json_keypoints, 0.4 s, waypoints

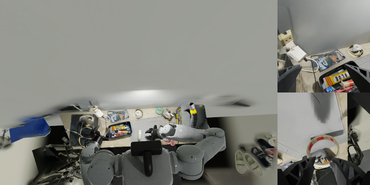R 212 -31 98, 6 67 -74, -93 32 21, 31. L 258 286 225, 78 -25 -57, -29 -96 3, 79. Camera 12 28 1473, 39 -2 -92, -6 -100 -1
{"right": {"points": [204.8, -111.6, 186.6, 235.7, -39.2, 92.5, 188.7, -23.2, 103.0]}, "left": {"points": [163.9, 316.3, 293.3, 243.5, 238.6, 226.5, 272.1, 333.1, 223.7]}}

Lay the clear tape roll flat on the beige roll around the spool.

{"right": {"points": [180.1, -113.3, 161.1, 201.6, -33.5, 70.5, 152.5, -27.9, 77.5]}}
